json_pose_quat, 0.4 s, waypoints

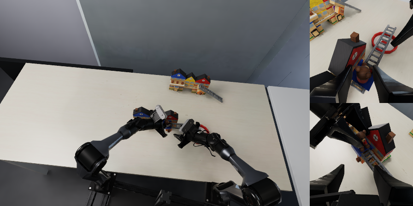R 257 -72 164, 43 63 -64, 82 -57 -1, 56. L 308 3 157, 44 -66 -62, -83 -56 1, 36. Camera -120 43 1056, 51 3 -86, 10 -99 3
{"right": {"position": [0.257, -0.072, 0.164], "rotation": [0.201, -0.804, -0.417, -0.374], "gripper": 0.056}, "left": {"position": [0.308, 0.003, 0.157], "rotation": [0.209, 0.794, -0.421, 0.386], "gripper": 0.036}}

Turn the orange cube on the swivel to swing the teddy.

{"right": {"position": [0.248, -0.054, 0.139], "rotation": [0.153, -0.866, -0.250, -0.406]}, "left": {"position": [0.298, 0.043, 0.216], "rotation": [0.200, 0.794, -0.405, 0.407]}}
